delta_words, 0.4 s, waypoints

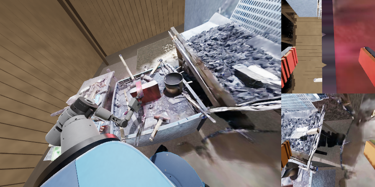R 511 144 -238, 52 62 58, 27 53 -80, 68. L -221 576 489, 47 1 88, 0 100 -1, 58. Base. Head 47 58. Camera 833, -27 71 65, 94 35 0

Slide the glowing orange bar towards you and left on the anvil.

R right 0 tipaway 0 L left 11 up 1 near 20 tipaway 0 open 10 B500500500 E499500
